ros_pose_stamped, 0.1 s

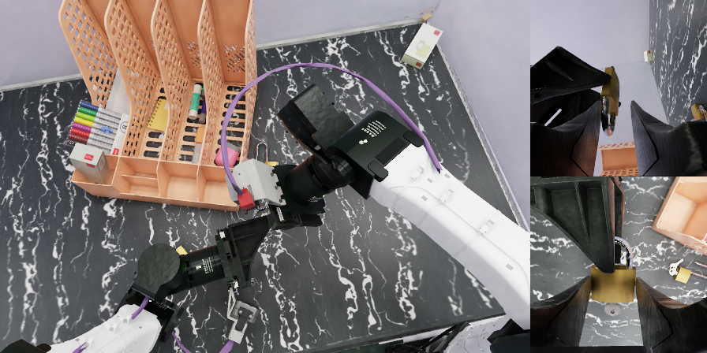R 290 -54 166, -9 63 -78, 100 8 -5, 48. L 277 -29 149, 10 -99 -6, 16 8 -98, 30. Camera 146 -3 753, 34 -6 -94, -20 -98 -1
right_pose: {position: {x: 0.2902, y: -0.0538, z: 0.1657}, orientation: {x: -0.644, y: -0.688, z: -0.210, w: 0.261}}
right_gripper: {position: 0.0476}
left_pose: {position: {x: 0.2770, y: -0.0294, z: 0.1489}, orientation: {x: 0.027, y: 0.728, z: -0.679, w: 0.091}}
left_gripper: {position: 0.0299}

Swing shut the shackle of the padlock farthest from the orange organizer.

right_pose: {position: {x: 0.2943, y: -0.0559, z: 0.1657}, orientation: {x: -0.642, y: -0.693, z: -0.215, w: 0.247}}
right_gripper: {position: 0.0020}
left_pose: {position: {x: 0.2756, y: -0.0158, z: 0.1547}, orientation: {x: 0.027, y: 0.724, z: -0.682, w: 0.093}}
left_gripper: {position: 0.0309}
